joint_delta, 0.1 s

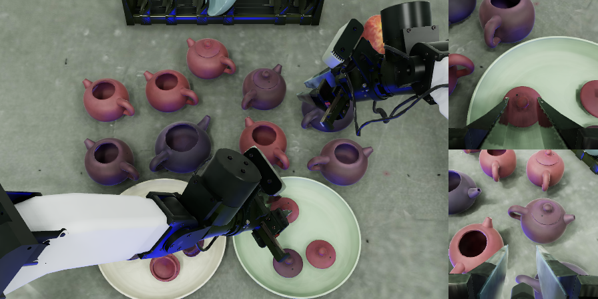R joints 8 112 84 -27 -37 -42, 468 -136 117, 36 65 -67, 88 -48 0, 25. L joints -51 112 59 12 5 7, 301 -92 43, 39 -64 -66, -86 -51 -1, 25. Camera -15 -3 724, 52 0 -85, 1 -100 1

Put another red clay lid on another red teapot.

R500500500500500500501 L498519510507496497501
